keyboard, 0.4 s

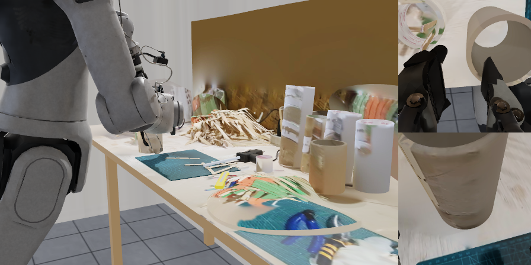R -157 247 1420, -23 32 92, 97 5 23, 119. L -193 148 1511, 29 95 13, 37 2 -93, 28. Camera 341, 0 19 98, 100 2 0

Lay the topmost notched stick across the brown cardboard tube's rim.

R> d24 r1 s35 k6 e9 j2 x40 L> a11 r21 w40 i1 l3
